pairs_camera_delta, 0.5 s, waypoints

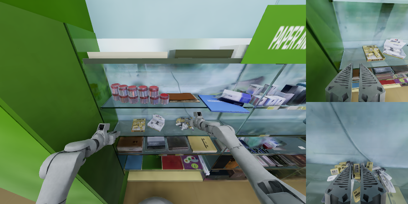R 349 178 867, -8 4 100, 100 -3 8, 35. L -279 238 670, 8 11 99, 100 5 -8, 25. Base. Camera 638, 0 -87 -50

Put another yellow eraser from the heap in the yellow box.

R: position x=+0 y=-4 z=+2 rotation rx=+0.3 ry=-0.1 rz=+0.1 grip=-21 | L: position x=+0 y=+0 z=+0 rotation rx=-0.1 ry=-0.1 rz=+0.0 grip=+1 | base forward=+0 left=+0 turn_left=+0.0
